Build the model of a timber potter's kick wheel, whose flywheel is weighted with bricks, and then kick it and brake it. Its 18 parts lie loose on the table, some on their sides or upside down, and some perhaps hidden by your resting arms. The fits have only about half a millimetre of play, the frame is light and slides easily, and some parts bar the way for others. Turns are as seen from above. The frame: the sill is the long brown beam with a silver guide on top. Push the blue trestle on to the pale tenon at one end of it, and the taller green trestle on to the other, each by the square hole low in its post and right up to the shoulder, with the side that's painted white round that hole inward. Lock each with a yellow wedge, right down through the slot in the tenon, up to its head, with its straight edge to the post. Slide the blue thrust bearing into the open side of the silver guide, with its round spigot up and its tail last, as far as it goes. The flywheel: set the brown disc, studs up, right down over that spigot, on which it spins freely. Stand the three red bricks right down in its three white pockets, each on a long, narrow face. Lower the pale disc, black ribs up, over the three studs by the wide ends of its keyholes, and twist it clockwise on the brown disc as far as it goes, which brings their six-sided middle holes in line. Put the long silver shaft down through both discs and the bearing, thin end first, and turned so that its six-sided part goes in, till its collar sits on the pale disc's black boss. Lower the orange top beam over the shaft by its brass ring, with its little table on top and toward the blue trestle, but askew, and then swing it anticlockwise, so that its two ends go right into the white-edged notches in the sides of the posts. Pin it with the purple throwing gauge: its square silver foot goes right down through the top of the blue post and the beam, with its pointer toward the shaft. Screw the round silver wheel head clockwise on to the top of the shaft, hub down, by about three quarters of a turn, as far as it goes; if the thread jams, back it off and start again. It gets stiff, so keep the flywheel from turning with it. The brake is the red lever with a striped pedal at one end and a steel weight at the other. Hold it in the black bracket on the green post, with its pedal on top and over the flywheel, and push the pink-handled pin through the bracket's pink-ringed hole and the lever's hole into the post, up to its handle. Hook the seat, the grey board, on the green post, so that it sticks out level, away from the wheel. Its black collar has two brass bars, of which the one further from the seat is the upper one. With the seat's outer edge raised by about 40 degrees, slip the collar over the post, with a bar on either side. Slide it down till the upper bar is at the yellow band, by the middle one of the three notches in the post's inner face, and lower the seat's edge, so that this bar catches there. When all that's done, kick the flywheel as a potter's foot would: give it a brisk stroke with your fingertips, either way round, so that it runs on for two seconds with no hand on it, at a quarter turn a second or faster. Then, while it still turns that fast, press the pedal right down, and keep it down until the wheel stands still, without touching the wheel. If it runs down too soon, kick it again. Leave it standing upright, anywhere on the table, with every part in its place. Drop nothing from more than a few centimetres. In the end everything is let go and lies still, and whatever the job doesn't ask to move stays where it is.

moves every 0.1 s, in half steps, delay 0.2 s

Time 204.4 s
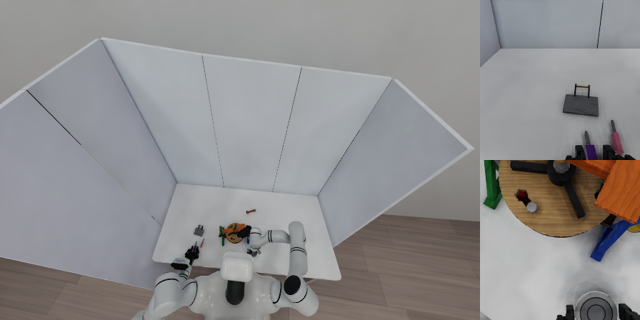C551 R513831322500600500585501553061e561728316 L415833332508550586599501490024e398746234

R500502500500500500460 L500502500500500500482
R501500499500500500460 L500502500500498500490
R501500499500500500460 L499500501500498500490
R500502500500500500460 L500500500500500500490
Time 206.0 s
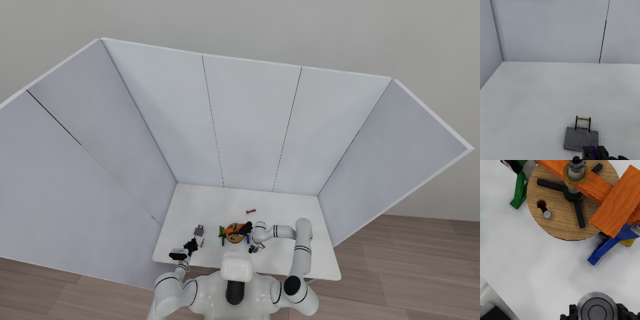C551 R514819326493600498571506570053e569719317 L416814341508554584600497493011e410745225

R519478537501482507490 L521446538494492494490e549530528
R516478540503480509490 L522444540494494494490e524528538
R518480538503482509490 L521444541494498497490
R519482540503482509490 L524444541494494494490
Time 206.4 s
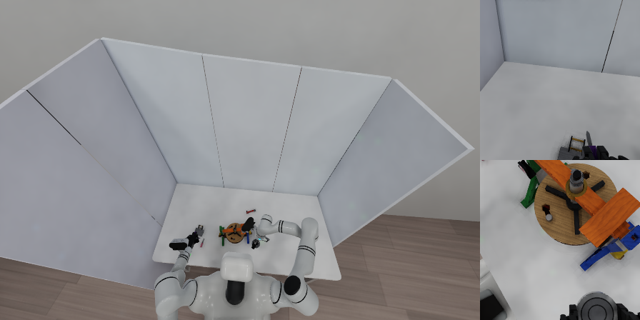C551 R517815333488599497557509582053e573715316 L420803349506558581600492498011e423752229

R521484541503480509490 L531444543493494496490e493532571
R518484541501482507490 L529444544493496496490e472528577
R516486540501482507490 L529446541494498497490
R518486538504480507490 L533446543494496497490
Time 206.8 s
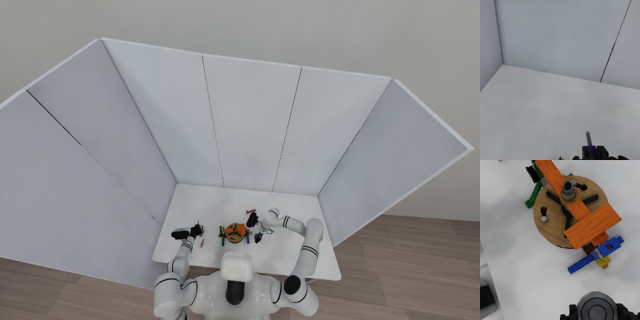C551 R521812341482598496542511590053e576713315 L425792357505563578599487504011e424758243

R518488538504482507490 L539446543494496494490e476512610
R518492536503482509490 L543446542494496494490e476502618
R514494534504480510490 L540448542494494497490
R510494530503480509490 L542450540494496497490
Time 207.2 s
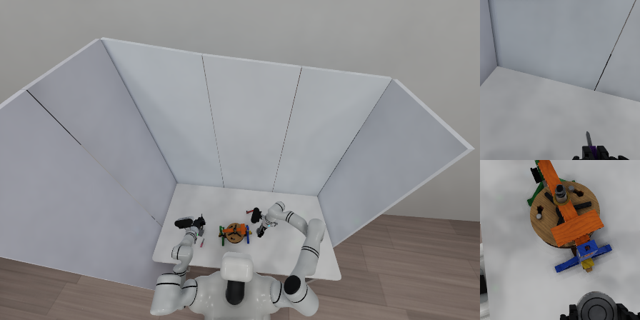C551 R525810350477597497527510596053e577713315 L431783365504567574598483510012e421760264

R508498528503480509490 L545454537492496497490
R504498527504478510490 L549456536490494496490e496456622
R501498524504480510490 L549456536493494496490e501450608
R501502521506480509490 L549458536493494498490
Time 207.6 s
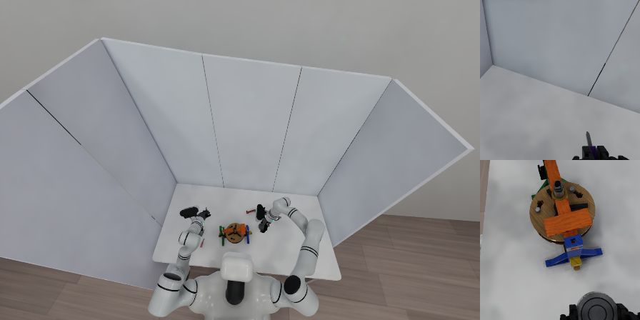C551 R528810356472596495510508599053e575715315 L441774372503572570596479516012e421755288

R498504518506480509490 L555462533492492497490
R497504514506480509490 L558462530492492494490e524440577
R494500508503490506490 L560468525492492494490e519436568
R493498501 L560470525492492497490
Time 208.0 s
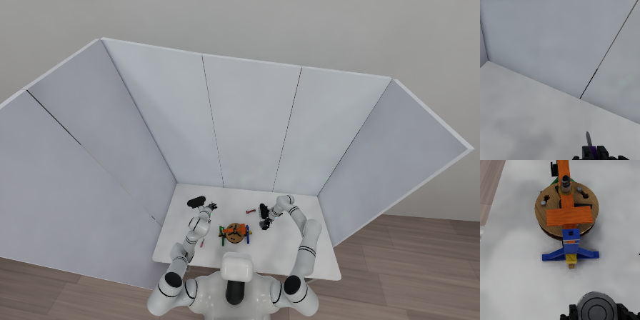C551 R529811360467594495494503600053e573717316 L452767378502576565594477525012e426745306

R493496501 L565474521490492496490
R496496501 L571482512489490494490e538440542
R496496501 L573490504489490494490e535438536
R496498501 L568488507492492497490
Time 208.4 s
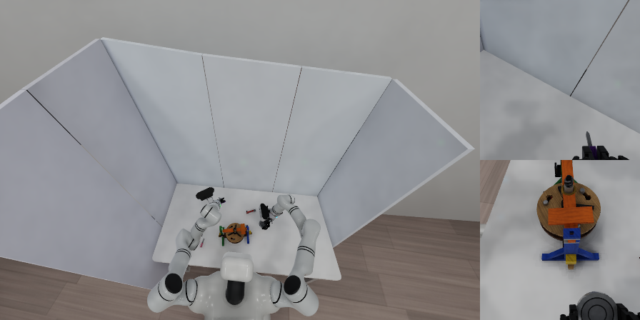C551 R529811360467594495493503600053e572718316 L462763382500580559591476533012e433735315

L568498498492490497490
L574508487492490494490
L572512483492492494490e535458510
L543506489496460476490e513470510
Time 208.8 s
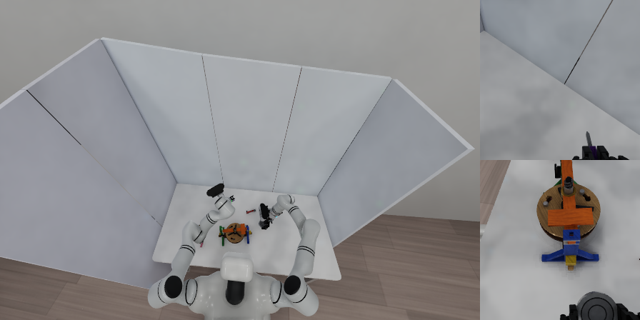C551 R529811360466594495493503600053e572718316 L478763382498585552587476544012e442724320

L510496499501426458490
L497498503501416452490
L503504497502418451490
L503504497502418451490e497504500
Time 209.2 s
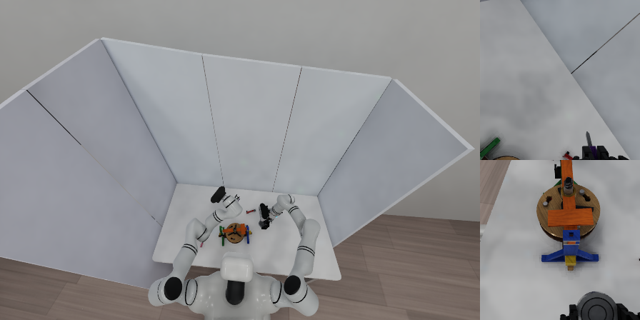C551 R529811360466594495493503600053e572718316 L483763381498586550549457576011e446721320

L503504497501418452490e493498504
L499498501502418453490
L499498501503416452490
L504502496502418451490e506506494
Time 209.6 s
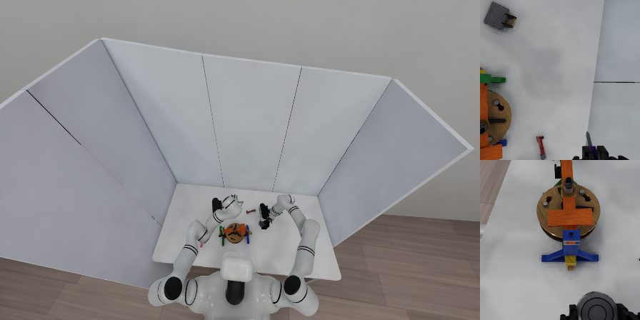C551 R529811360466594495493503600053e572718316 L483764380498586550485450585011e447723319

L506502497502418451490e500502500
L500500500501418452490
L499498501502416451490
L503500497502418451490
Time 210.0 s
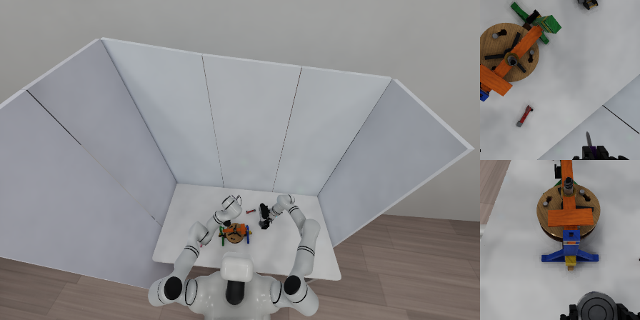C551 R529811360466594495493503600053e572718316 L482764380498586550421468553011e449725318

L506502497502418453490e503502497
L526514483500454475490e506502497
L546524469501492496490
L549528467
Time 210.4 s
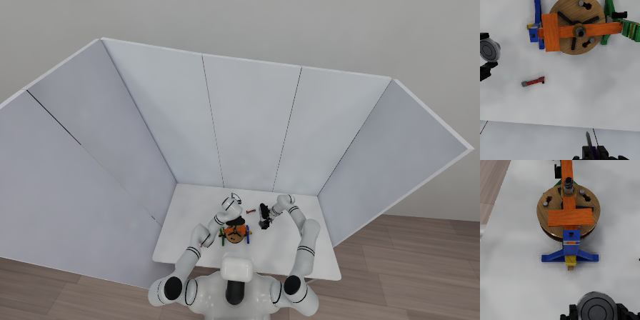C551 R529811360466594495493503600053e572718316 L484765379497586550400500494011e452727315

L546532464
L543536458e504510493
L540536458e500506497
L532536458
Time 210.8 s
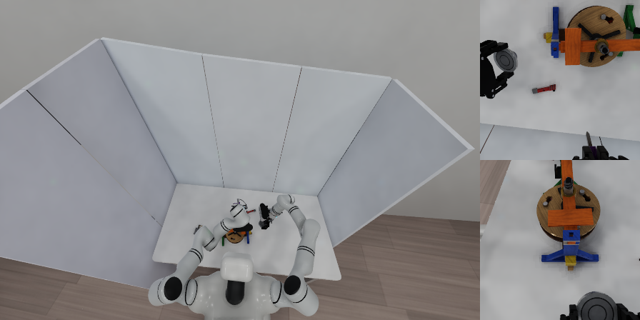C551 R529811360466594495493503600053e572718316 L493771372497586551400500494011e455729313

L529538455
L529538455
L525538456
L522536456
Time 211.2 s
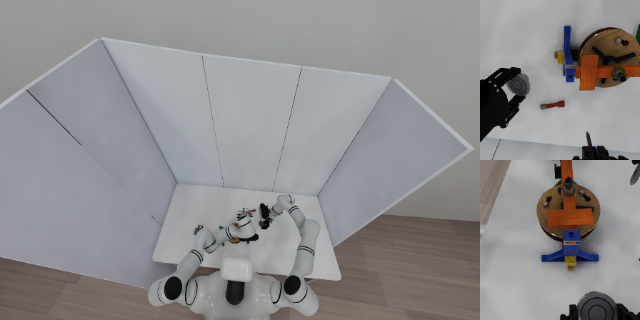C551 R529811360466594495493503600053e572718316 L499779363497586551400500495011e456731311

L517532461
L515522472
L510522479
L507522485
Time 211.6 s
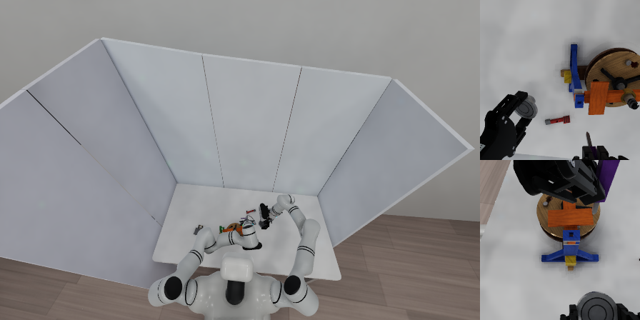C551 R529811360466594495493503600053e572718316 L502785356497586551400500495011e455731311

L507520487e493492510
L507516490e493486513
L503510497
L501510496
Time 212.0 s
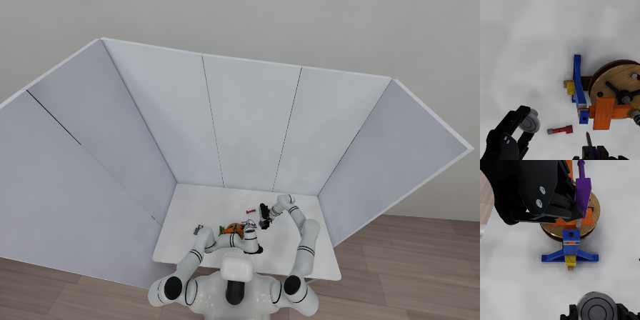C551 R529811360466594495493503600053e572718316 L504790353498586550400500495011e455731312

L503512494
L504514493e496482513
L503512494e496474518
hold
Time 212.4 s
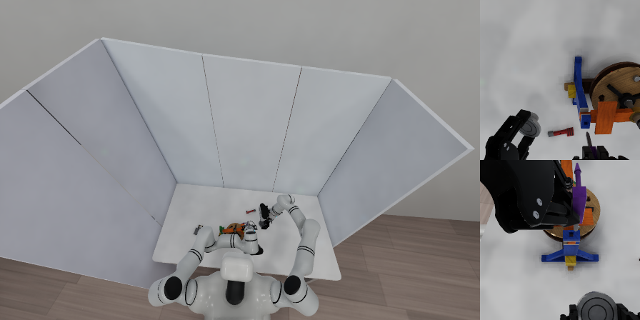C551 R529811360466594495493503600053e572718316 L504792351498586550400500495011e454730313

hold
hold
hold
L500504500
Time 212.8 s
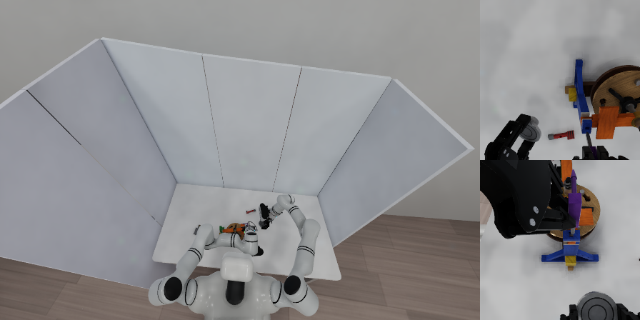C551 R529811360466594495493503600053e572718316 L504793351498586551400500496011e454727314

L500510500
L499512499499498501490
L500514497e500478511
L503514497e498472516
L503510497
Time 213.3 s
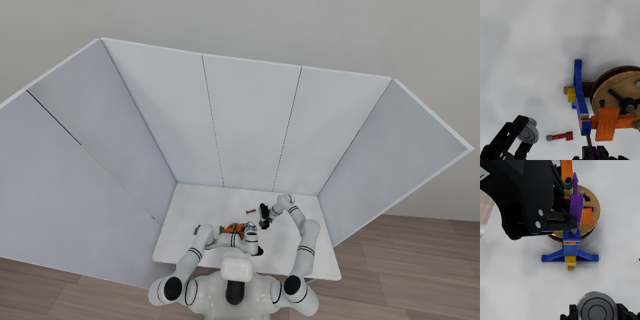C551 R529811360466594495493503600053e572718316 L504794352497586551400499494011e454727314

L500510494
L499510493
L500510492
L500510492
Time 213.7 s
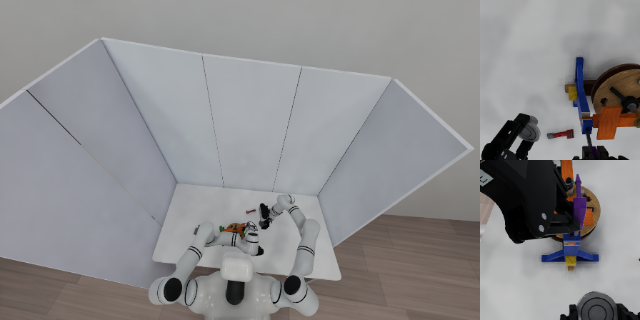C551 R529811360466594495493503600054e572718316 L504794353497585552400499495012e455723316

L500510492
L500510492
L500510492
L499510490
L499510490
L499510490
L499510490
L499510490
L502498490
L503486492
L502488493
L500492500e497486508
Le497488506
hold
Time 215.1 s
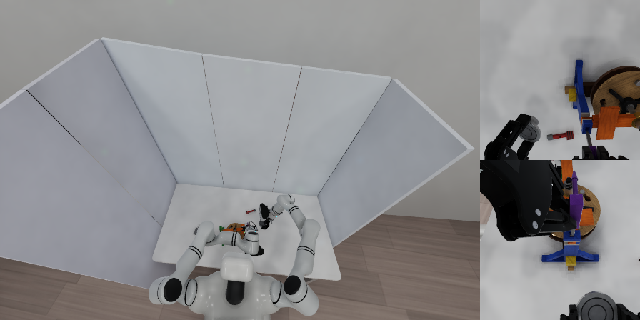C551 R529811360466594495493503600054e572718316 L504793351496587550400499494012e455722317

hold
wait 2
L500506500
L500512500
L497514500501498499490
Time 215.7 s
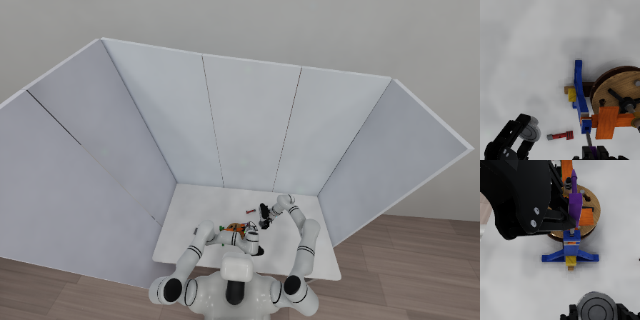C551 R529811360466594495493503600054e572718316 L505793351497586550400499495012e455721317

L499514499e501486504
L500514497e504480507
L500506503
hold
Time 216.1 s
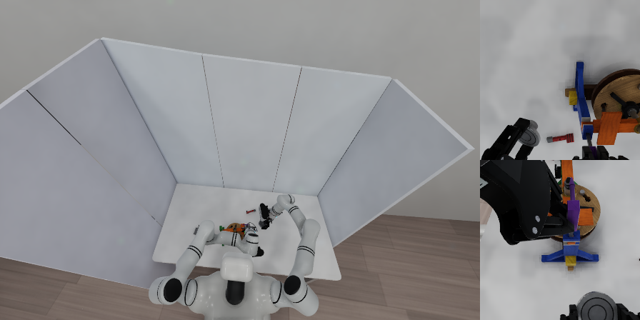C551 R529811360466594495493503600054e572718316 L504796351497586551400500494012e455720317

hold
hold
L499508501
L500516500
L500512500
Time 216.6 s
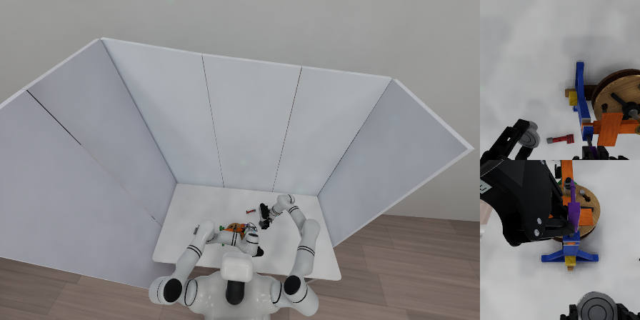C551 R529811360466594495493503600054e572718316 L504796351497586551400500494012e455719318

L500512500e506486503
L500514500e506484503
L501512501
L500508500
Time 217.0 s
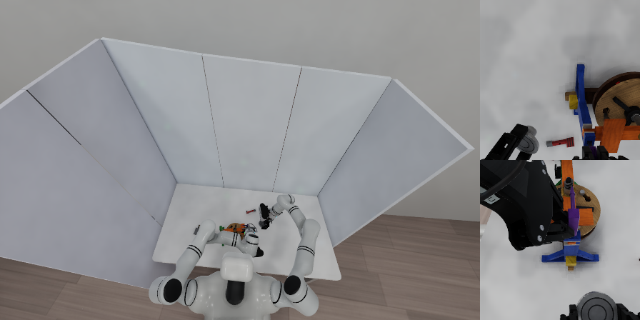C551 R529811360466594495493503600054e572718316 L504799351497586551400500494012e455719318

L500510500
L500512500e506490500
L500510500e507488502
hold
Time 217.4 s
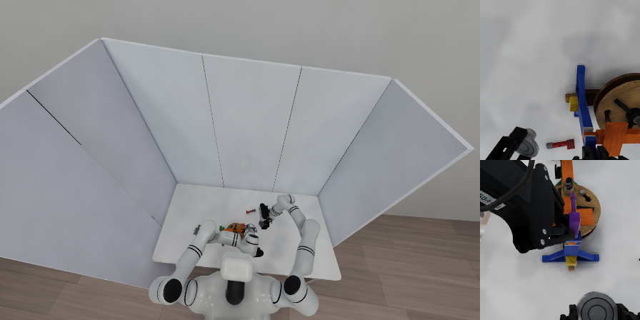C551 R529811360466594495493503600054e572718316 L504801352497586551400500494012e456718318

L500504497
L500504497
L500504497
L500504497
L500504497
L500504497
L500504497
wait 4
L500502500
L503500500
L501500499500500500514
L501500499500500500510
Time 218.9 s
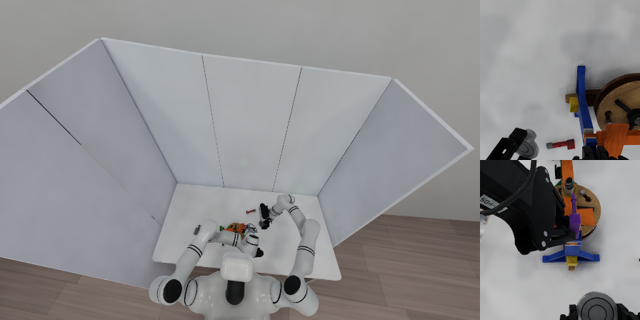C551 R529811360466594495493503600054e572718316 L504801352497586551400500494011e457717318

L501500499500500500507
hold
hold
hold
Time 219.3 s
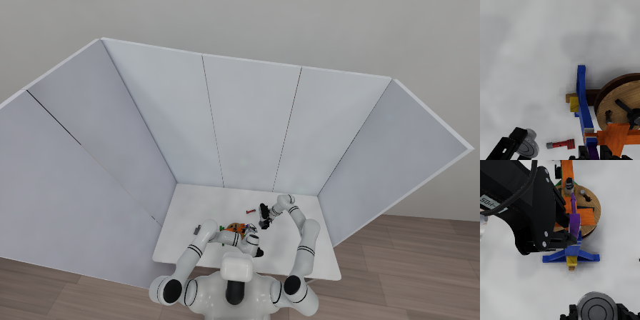C551 R529811360466594495493503600054e572718316 L505801352497586551400500494020e457716318

L500476483
L500450469
L502454476e508460509
L495462483497500486500e469464522
L490460481495500472500
L480466488495496466500
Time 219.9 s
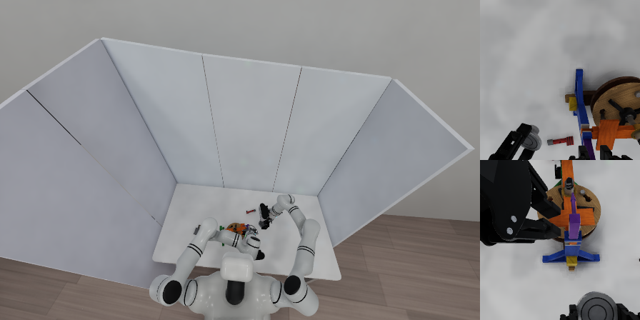C551 R529811360466594495493503600054e572718316 L505793346499586550400502494020e456712319

L479474493496496465500
L476484493496496465500
L472490494495496466500
L482496498486458460500
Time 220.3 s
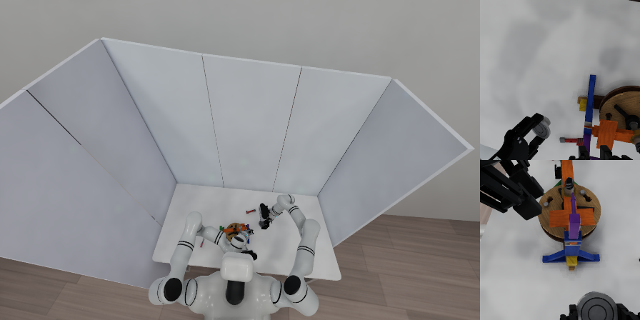C551 R529811360466594495493503600054e572718316 L503787342520586547404526492020e440712324

L490498504474422453500
L501502496470416452500
L499504496468414453500e503584463
L500504494468414453500e509582458
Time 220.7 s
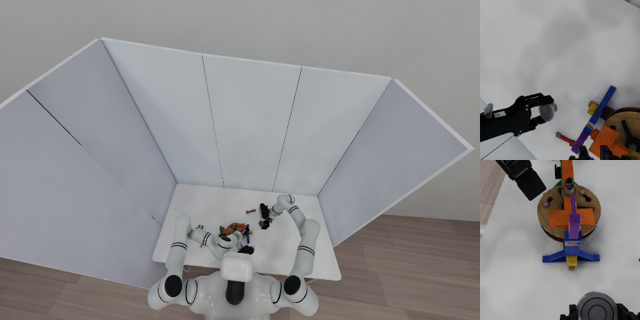C551 R529811360466594495493503600054e572718316 L500786343529583547434553447020e428723322

L499506496468412453500
L499506496470412452500
L499504496470412452500
R494472511500504497490 L492504491478452463500e473524478
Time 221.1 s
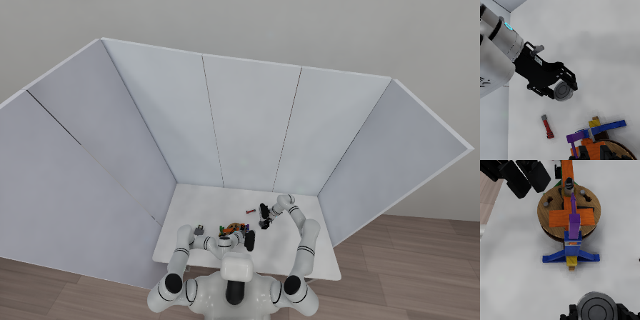C551 R529811360466594495493503600054e571717317 L500786343529583547503548413020e428736314

R488446525499508493490 L487504490492490474500e432506491
R487434532500506492490 L476504495497498480500
R477436522499508490490 L475506497496496479500
R467438512499510490490 L475508497495496477500
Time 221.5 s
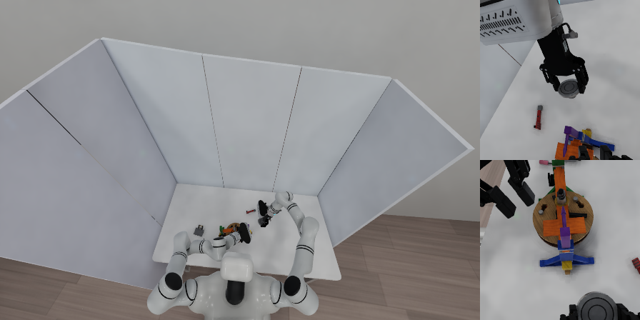C551 R526802364470595495498505600054e569713319 L498786341538581545531535412020e420742308

R465440509502508490490 L472510497496498479500
R462446504502508490490 L472514497496498479500
R456450495500508489490 L469518497495498477500
R452452491499508490490 L469518497493498479500
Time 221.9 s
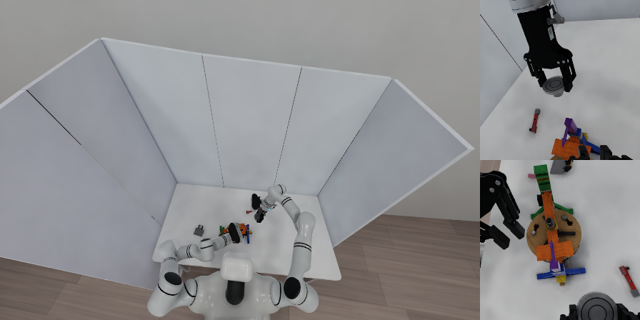C551 R519791365476597496507506600054e563705322 L494788340551575543537526411020e404745298

R446460485502508490490 L465522495495498480500
R441468479502508490490 L465526495496498479500
R441472477500506492490 L465528495493498479500
R442480475500508489490 L463530497493498479500
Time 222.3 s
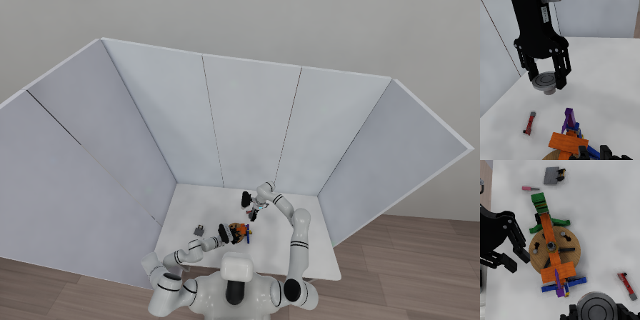C551 R508782362482598497515505599054e556699324 L489791339563566541541517410020e390743285

R437490469500508489490 L463532497493498479500
R435494468500508489490 L463534497493498479500
R441510471500510489490 L463534500493500479500
R447524474503510489490 L465532504495502480500
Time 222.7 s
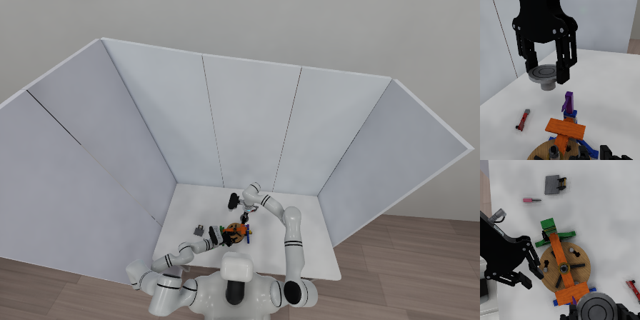C551 R495779356489599498524504597054e545696325 L484798337573557537542506409020e381733282

R454526475502508490490 L463524516499500484500
R466518483502504493490e455516494 L480508517503502489500
R480522491500504494490e470520495 L494514506504504496500
R490528496 L497520500
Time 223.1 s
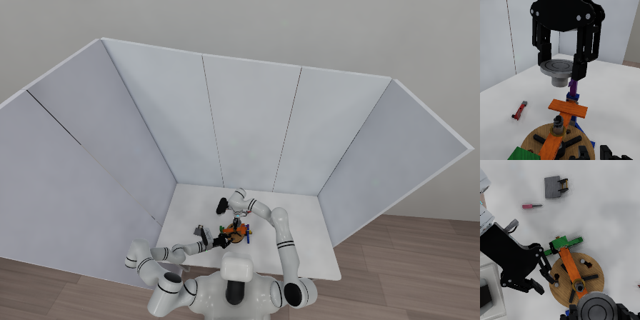C551 R486784352496600500531501595054e534698324 L477804337580549535542497409020e380721296

R493526496500502497490 L499522499501502501500e499524482
R494522497 L499518499e496524476
R496518499500502497490 L494518497503502503500
R497516500 L496516499
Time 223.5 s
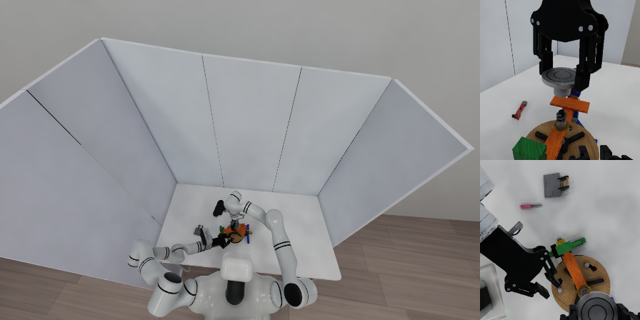C551 R484788351498600499532501595054e530701323 L477807338580549535540499409020e381723297

R496514499501502499490 L499512499
R496512499 L500512497501500501500e497516483
R497514497501500499490 L499512499e497518480
R499512499 L496512499
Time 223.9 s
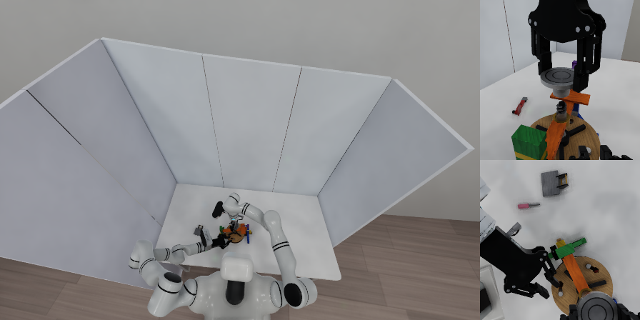C551 R483791351499600500534501594054e528702323 L477810338580549535540500408020e381725295

R500506500 L499506499
hold
hold
hold
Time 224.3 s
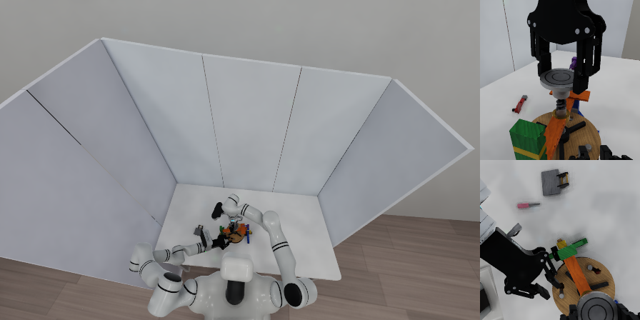C551 R483792351499600500534500594054e527703323 L476811337580550535540500408020e382728293

hold
R501504501 L515512504
R501508499 L528520512500502500500
R501508499 L528516509
R501506499 L525510509
L521510507
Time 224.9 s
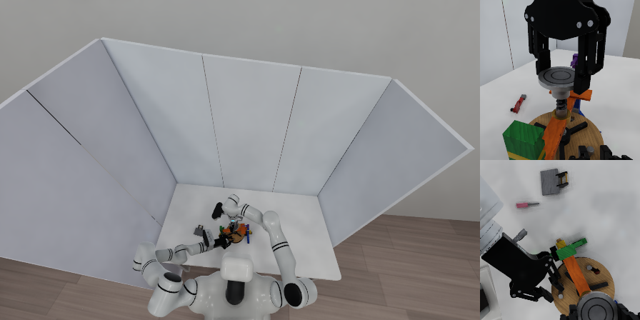C551 R483793351499600500534500594054e527703323 L480814339580549534539500408020e384730294

L517508509e510520493
L511506506500500500494e506516489
L504508501501502501494
L501504499500500500482
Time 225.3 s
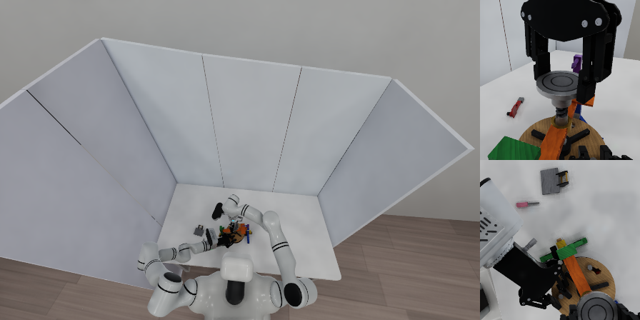C551 R483794351499600500534500594054e528704323 L484816340580549534539500408019e387733295

L500500500500500500485
L500500500500500500491
L500498500500500500491
L500498500500500500491
